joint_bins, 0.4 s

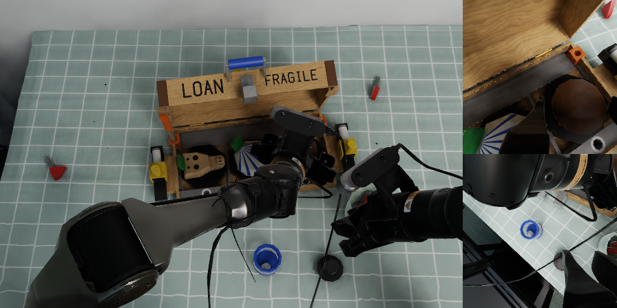R joints 22 59 -41 25 58 -31, 176 -149 165, 19 45 -87, 62 -74 -25, 23. L joints -60 122 -80 53 28 -82, 335 -101 50, 59 -26 -76, -39 -92 1, 74. Camera 3 0 849, 38 3 -93, 0 -100 -3

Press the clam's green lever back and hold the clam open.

128 128 128 128 128 128 57 125 115 135 120 134 136 198
